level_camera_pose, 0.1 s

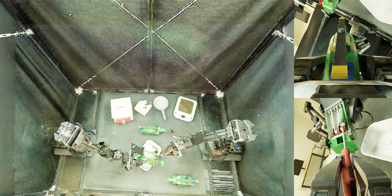R 103 1071 127, -92 15 -36, -8 84 54, 13. L 0 1065 112, 99 9 -5, 0 44 90, 52. Camera 1244, 0 90 43, 100 0 0
R526768282408515464492584554013 L500766278599509495500544590052

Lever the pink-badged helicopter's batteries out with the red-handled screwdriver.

R531769282408516463493584554000 L500766278599509495500544590011
